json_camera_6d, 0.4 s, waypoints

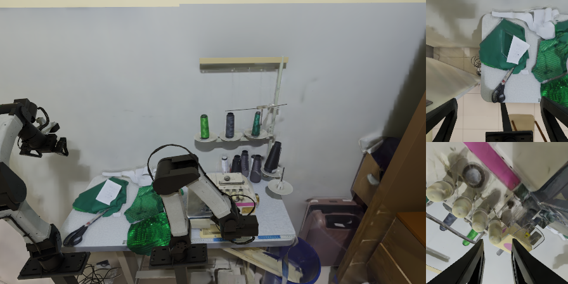R 41 252 937, -7 -28 96, -70 69 15, 33. L -631 46 885, -2 55 84, 100 -5 5, 98. Camera 886, -1 -86 -51
{"right": {"position": [0.041, 0.252, 0.937], "rotation": [0.708, 0.663, 0.244, -0.703, 0.694, 0.153], "gripper": 0.033}, "left": {"position": [-0.631, 0.046, 0.885], "rotation": [-0.069, -0.837, 0.543, 0.997, -0.047, 0.055], "gripper": 0.098}}

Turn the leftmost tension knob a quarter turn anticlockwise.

{"right": {"position": [0.036, 0.245, 0.934], "rotation": [0.709, 0.649, 0.276, -0.700, 0.693, 0.172], "gripper": 0.033}, "left": {"position": [-0.631, 0.046, 0.885], "rotation": [-0.069, -0.837, 0.543, 0.997, -0.047, 0.055], "gripper": 0.098}}
